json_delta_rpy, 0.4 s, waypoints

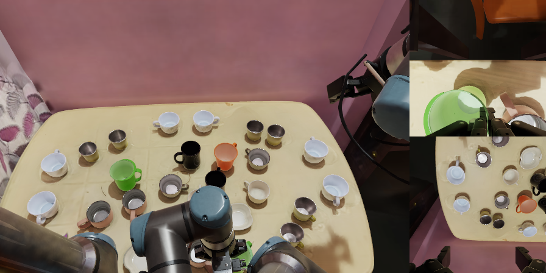R 375 -313 438, 48 0 -88, 1 100 0, 88. L 178 -29 72, 0 -11 -99, -1 99 -11, 5. Camera -72 38 880, 63 -5 -77, -8 -100 0

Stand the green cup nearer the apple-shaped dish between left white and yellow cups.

{"left": {"position": {"x": 26.6, "y": 7.0, "z": 73.2}, "rotation": {"roll": 0.2, "pitch": 0.0, "yaw": 0.0}, "grip": 0.00}}
